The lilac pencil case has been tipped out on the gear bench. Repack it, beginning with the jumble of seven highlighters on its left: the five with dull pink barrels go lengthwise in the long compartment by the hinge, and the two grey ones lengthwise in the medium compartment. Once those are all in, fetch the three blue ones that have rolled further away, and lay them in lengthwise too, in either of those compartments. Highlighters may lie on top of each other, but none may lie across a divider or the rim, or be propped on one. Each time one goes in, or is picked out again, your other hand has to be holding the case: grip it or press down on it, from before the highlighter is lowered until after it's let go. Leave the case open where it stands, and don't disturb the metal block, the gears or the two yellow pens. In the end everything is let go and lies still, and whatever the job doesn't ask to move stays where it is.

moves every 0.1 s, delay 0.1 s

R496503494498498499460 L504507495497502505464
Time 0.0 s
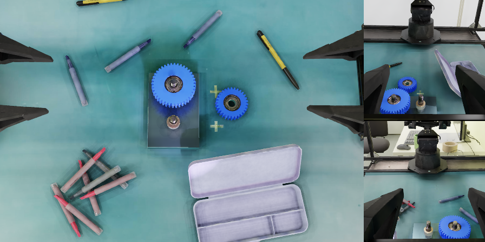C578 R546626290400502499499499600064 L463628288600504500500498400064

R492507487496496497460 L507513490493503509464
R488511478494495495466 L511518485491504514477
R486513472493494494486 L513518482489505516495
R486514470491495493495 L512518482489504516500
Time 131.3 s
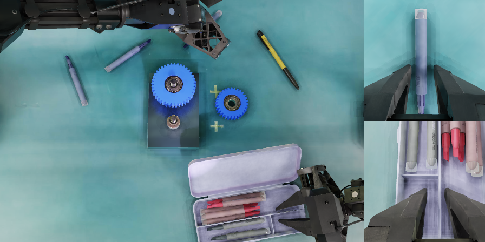C578 R554699247433573486480500598016 L518700340527592529572500431021

R501503503 L499501501500500501479
R501503503 L499501501500500501491
R501503503 L499501500499500501491
R501503503 L500500500500500500491
R501503503 L501487500
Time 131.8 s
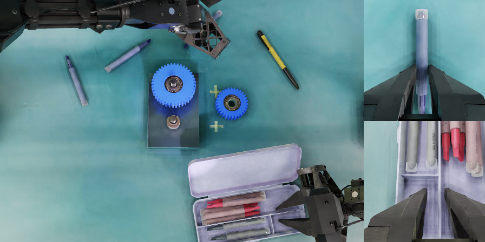C578 R554699247433573486480500598016 L518700340527592529572500431010

R501503503 L500475500
R501503503 L501463500
R501503503 L503454501
R501503503 L507458502501500496491
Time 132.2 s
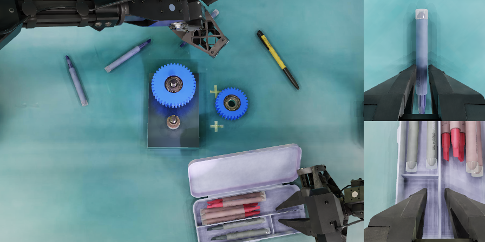C578 R554699247433573486480500598016 L516695340523593528573502431010

R501503503 L507470501501501496491
R501503503 L506479500501501496491
R501503503 L505481501501501496491
R501503503 L505481501501501496491
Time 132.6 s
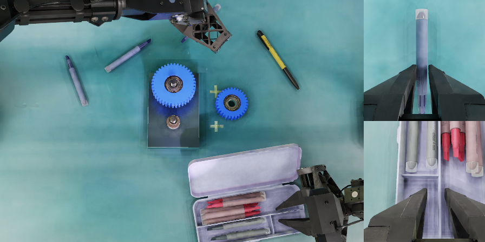C578 R554699247433573486480500598016 L517692340523593528573502431010

R501503503 L506480500501501496491
R501503503 L505485501501500497491
R501504504 L503491500
R501503503 L501497500
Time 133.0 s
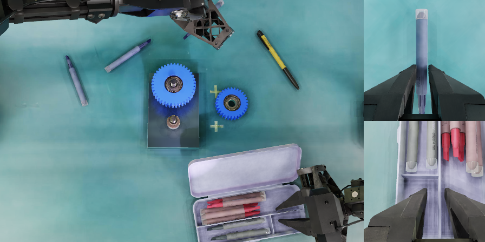C578 R554699247433573486480500598016 L518688340526592528572501431010

R501503503
R501503503
R501503503
R501503503
R501503503 L501482497500503500491
R501503503 L501464495500505500491
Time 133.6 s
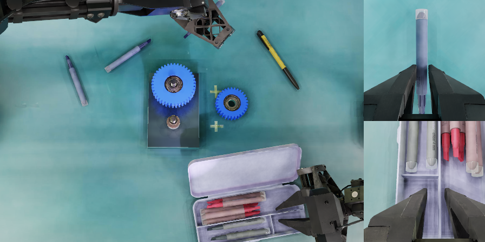C578 R554699247433573486480500598016 L518687340526592528572501431010

R501504504 L504454479500508499491
R501503503 L506455463500509499491
R501503503 L508472452500509500491
R501504503 L509487449500510501491
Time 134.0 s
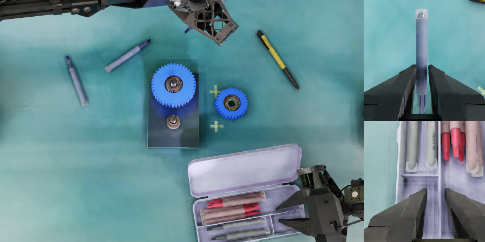C578 R554699247433573486480500598016 L520671332530592526566500425010

R501503503 L508496452500508501491
R501504503 L504500470500505500491
R501503503 L503501471500504500491
R501503503 L503503468500505501491
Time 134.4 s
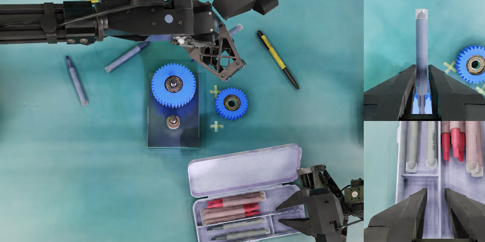C578 R554699247433573486480500598016 L523669319533591524560500420010

R501503503 L504505459499506501491
R501503503 L503505466500505501491
R501503503 L503505466500505502491
R501503503 L503504466500505502491
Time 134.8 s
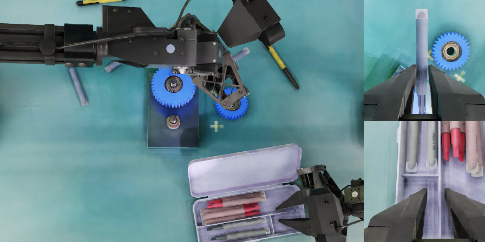C578 R554699247433573486480500598016 L524669307534592522555500416010

R501503502 L505504460500506501491
R501503503 L504506469500505501491
R501504503 L504508466500505502491
R501504504 L506508465500505502491
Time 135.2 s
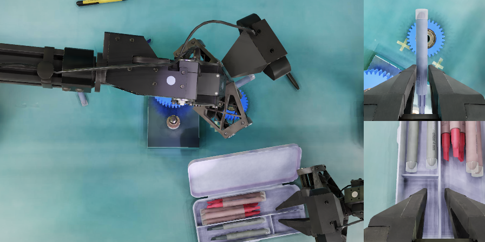C578 R554699247433573486480500598016 L526667295536591520550499413010

R501504503 L506510461500506502491
R501503503 L504513467500505502491
R501504503 L504512467500505502491
R501503503 L505513466501505503491
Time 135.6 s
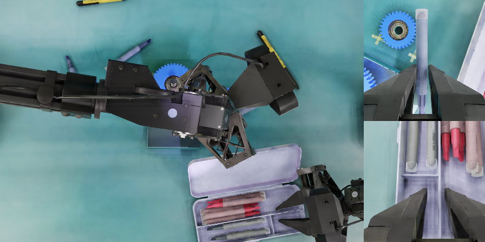C578 R554699247433573486480500598016 L528666284538591517544499410010

R501503503 L506512461501506503491
R501503503 L504512467501505503491
R501503503 L504513466501505503491
R502504503 L505513465501505502491
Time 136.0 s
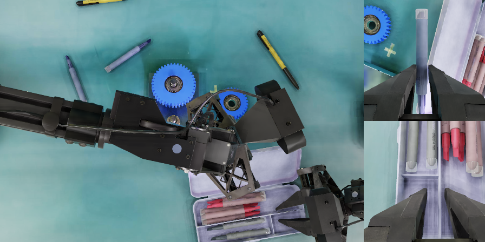C578 R554699247433573486480500598016 L530666272538591515539500408010

R501503503 L506511460500506502491
R501503503 L504512469501505503491
R501503503 L503512467500505503491
R501503503 L505512464500506502491
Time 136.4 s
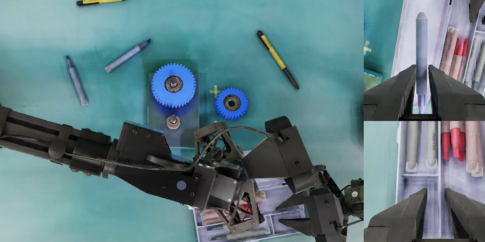C578 R554699247433573486480500598016 L532665261539591513533499406010

R501503503 L506513459501507502491
R501503503 L503513468501506502491
R501503503 L502519467501506502491
R501503503 L504525466501507502491
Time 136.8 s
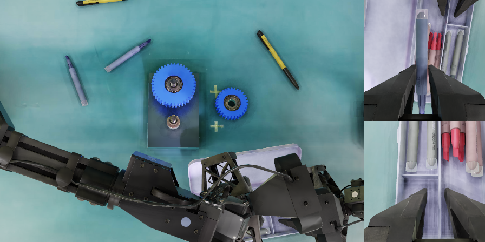C578 R554699247433573486480500598016 L533666249540591510528499404010

R501504503 L505530463501508503491
R501503503 L502539470501508503491
R501503503 L499547479501507502491
R502504503 L499549488501506502491
